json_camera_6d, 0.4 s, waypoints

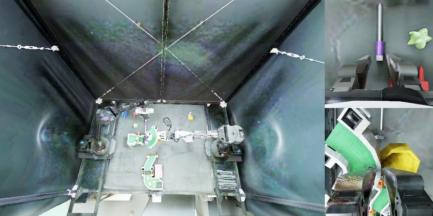R -35 224 1079, -59 21 77, 80 17 57, 6. L -148 93 1267, 0 69 72, -100 3 -3, 30. Camera 1226, 2 -45 -90
{"right": {"position": [-0.035, 0.224, 1.079], "rotation": [0.013, -0.961, 0.275, 0.804, 0.174, 0.569], "gripper": 0.006}, "left": {"position": [-0.148, 0.093, 1.267], "rotation": [0.048, 0.724, -0.689, -0.999, 0.034, -0.034], "gripper": 0.030}}

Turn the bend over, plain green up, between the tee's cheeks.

{"right": {"position": [-0.045, 0.220, 1.089], "rotation": [0.223, -0.871, 0.437, 0.848, 0.394, 0.354], "gripper": 0.000}, "left": {"position": [-0.148, 0.093, 1.267], "rotation": [0.047, 0.724, -0.689, -0.999, 0.033, -0.033], "gripper": 0.030}}
